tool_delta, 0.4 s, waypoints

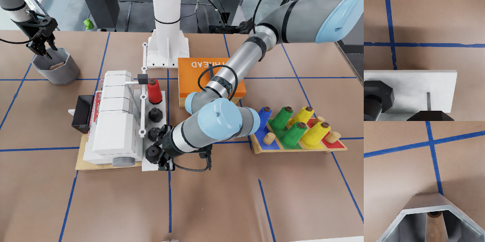R -601 553 603, -9 100 1, -13 0 -99, 55. L -61 521 115, -50 87 -4, 8 0 -100, 60. Camera 705, 4 91 42, 100 -5 0

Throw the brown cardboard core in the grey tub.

R499500500500501500499 L512500522500500500460
